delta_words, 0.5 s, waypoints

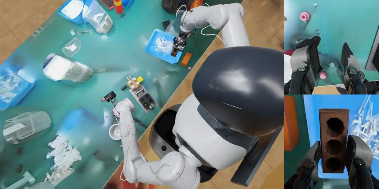R 275 1093 593, -14 94 -30, -90 0 43, 38. L -134 1056 134, -19 97 17, 76 4 65, 30. Camera 1179, 1 98 20, 100 -1 0

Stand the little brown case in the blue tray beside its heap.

R right 4 down 29 away 6 cw 1 close 14 L right 33 up 4 away 124 tipnear 7 cw 32 tipright 1 open 1
